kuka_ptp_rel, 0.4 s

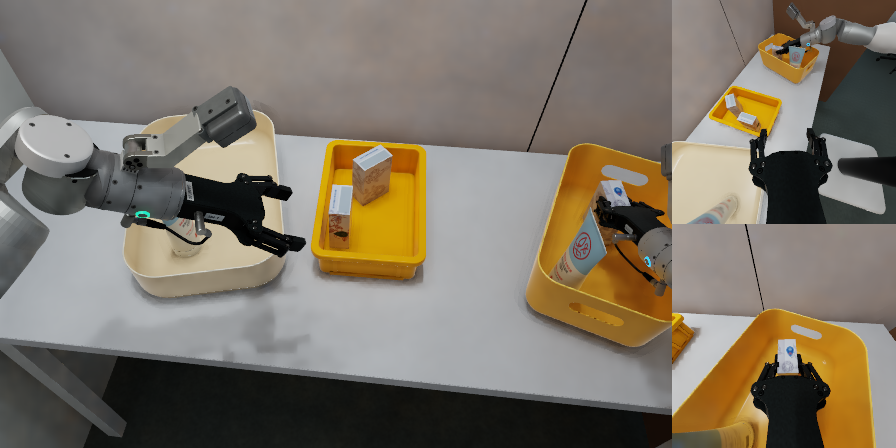R joints 46 47 -38 -59 57 26 0, 699 -436 93, 88 1 -47, 2 -100 0, 29. L joints -77 45 63 -83 -52 42 -52, 525 61 256, 24 -79 -57, -96 -29 0, 72. Camera 138 -21 761, 60 4 -80, 5 -100 -1

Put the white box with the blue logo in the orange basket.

R: PTP_REL {A1 -0.02, A2 -0.10, A3 0.00, A4 0.11, A5 -0.03, A6 -0.02, A7 -0.06}
R: GRIP(21.2)
L: GRIP(72.4)
